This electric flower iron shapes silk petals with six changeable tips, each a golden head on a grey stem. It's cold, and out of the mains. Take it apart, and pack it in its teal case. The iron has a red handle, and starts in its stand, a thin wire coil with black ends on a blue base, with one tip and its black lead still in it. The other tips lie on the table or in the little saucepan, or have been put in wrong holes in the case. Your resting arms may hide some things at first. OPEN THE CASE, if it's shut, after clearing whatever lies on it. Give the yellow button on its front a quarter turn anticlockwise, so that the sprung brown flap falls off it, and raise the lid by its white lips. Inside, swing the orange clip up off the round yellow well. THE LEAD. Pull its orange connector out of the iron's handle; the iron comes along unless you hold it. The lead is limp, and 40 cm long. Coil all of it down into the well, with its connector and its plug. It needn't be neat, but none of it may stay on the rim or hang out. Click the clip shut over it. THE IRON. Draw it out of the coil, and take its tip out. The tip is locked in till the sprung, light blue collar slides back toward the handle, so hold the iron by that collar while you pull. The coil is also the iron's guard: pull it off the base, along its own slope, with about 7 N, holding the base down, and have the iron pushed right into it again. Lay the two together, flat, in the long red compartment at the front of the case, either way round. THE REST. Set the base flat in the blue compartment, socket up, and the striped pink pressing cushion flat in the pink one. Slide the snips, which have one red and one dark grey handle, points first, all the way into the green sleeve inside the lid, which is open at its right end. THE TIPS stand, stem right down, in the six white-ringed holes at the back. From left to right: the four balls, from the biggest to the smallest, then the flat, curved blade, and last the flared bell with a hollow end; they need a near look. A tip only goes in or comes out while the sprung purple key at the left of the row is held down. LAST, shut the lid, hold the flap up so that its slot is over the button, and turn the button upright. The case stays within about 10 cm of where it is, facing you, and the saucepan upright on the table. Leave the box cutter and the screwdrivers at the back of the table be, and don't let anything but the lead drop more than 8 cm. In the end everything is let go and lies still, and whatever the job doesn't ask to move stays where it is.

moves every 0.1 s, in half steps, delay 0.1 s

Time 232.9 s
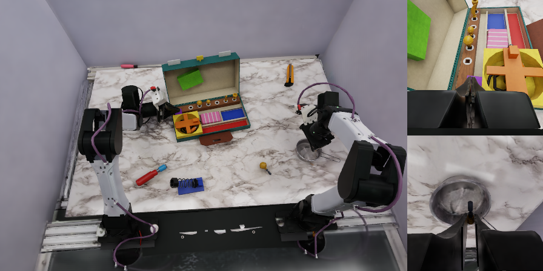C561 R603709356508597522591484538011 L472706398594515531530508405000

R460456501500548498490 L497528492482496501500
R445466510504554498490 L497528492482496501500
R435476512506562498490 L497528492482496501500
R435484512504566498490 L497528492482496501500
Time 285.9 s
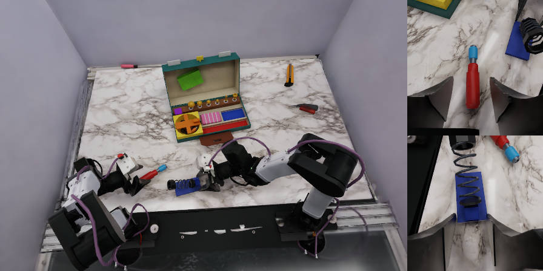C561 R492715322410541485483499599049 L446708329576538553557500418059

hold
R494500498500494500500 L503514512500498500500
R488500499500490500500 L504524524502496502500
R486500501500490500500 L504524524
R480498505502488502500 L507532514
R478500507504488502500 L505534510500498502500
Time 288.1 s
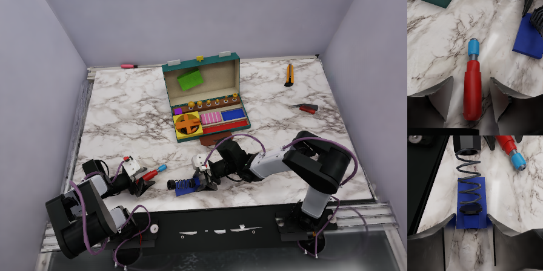C561 R489715322412541477475500597049 L448718330576538553558499418059

hold
hold
hold
R500498502500500500460 L500502500498500502460
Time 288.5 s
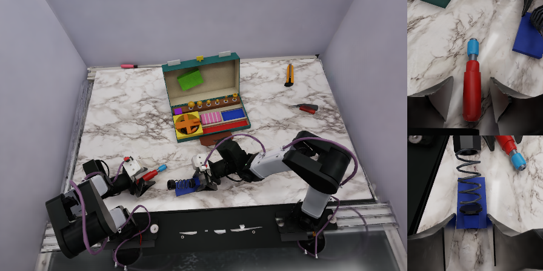C561 R489715322412541477475500597049 L448718330576538553558499418059

R500498500500500500460 L500502500498500502460
R500498500500500500462 L500502500498500502460
R500498500500500500479 L498502500498498502475
R500498500500500500479 L498500500498498502475
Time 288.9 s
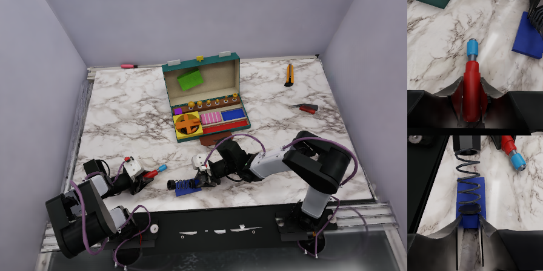C561 R489715322412541477475500597022 L448718330576538553557499418026

R500498500500500500479 L498500500498498502475
R507502490498484498490 L503488484482496499490
R513508479498466496490 L508476467466492496490
R507504488498466498490 L506466468460492509490
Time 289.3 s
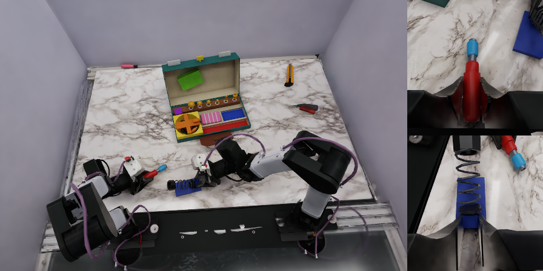C561 R489715321412541475472500596022 L448718330575540553558498419026

R502500498498470502490 L501458480461494521490
R504500500498480502490 L499456482458496531490
R506500496498488502490 L499460478452492535490
R506500494498492502490 L498464472450490537490
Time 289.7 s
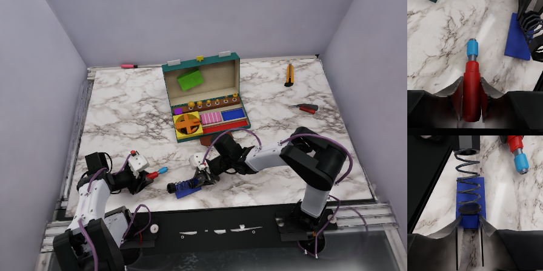C561 R489715322416542465461500592022 L450711327571555545557493418026

R506498494498494502490 L496464468451486541490
R506498494 L496460470455488541490
R506500494 L496454474461490543490
R504500494 L498452476465492542490
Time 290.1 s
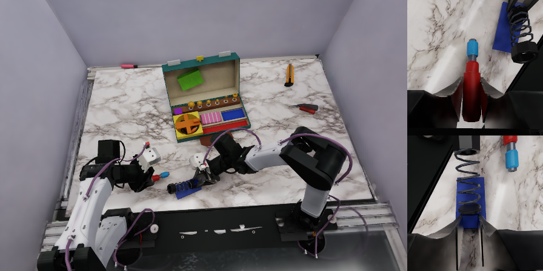C561 R489715322417541464460499592022 L453706322559575530557487419026

R502500496 L500452476465492540490
R502498498 L505452478467494540490
L507448482468496538490
L513450491474498534490
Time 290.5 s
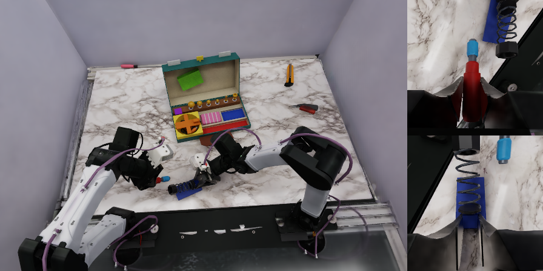C561 R489715321417541462458500591022 L456699318545588514557484419026

L518452497480500529490
L522466507489502519490
L525476510499504508490
L519484515502504502490
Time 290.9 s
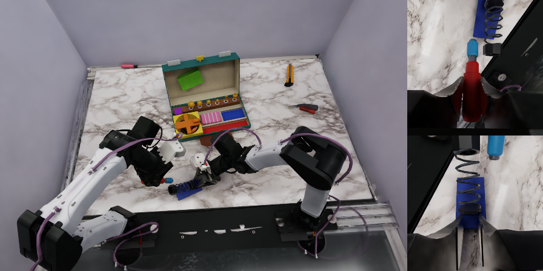C561 R489715321417541462458500591022 L460693317534594503555483418026

L517490519
L518494523
L516492523508500499490
L516494527510500499490
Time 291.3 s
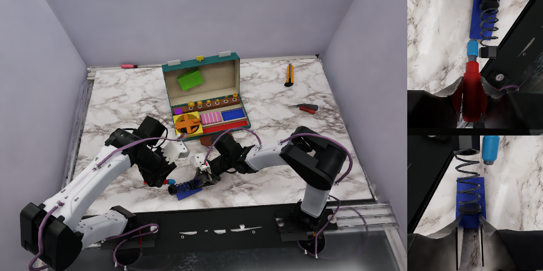C561 R489715321417541462458500591022 L462694317533594500554481418026

L514496527510498499490
L514498527508498499490
L514502525508498499490
L514506525506500500490
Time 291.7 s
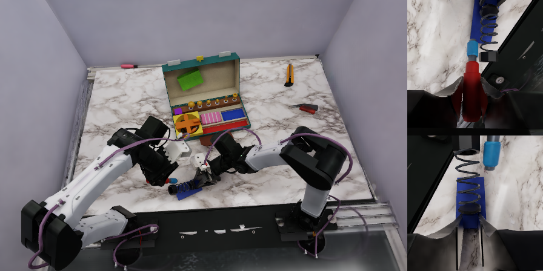C561 R489715321417541462458500591022 L464694318533594501554482418026

L511504521506500500490
L507504520
L505500516
L503500514
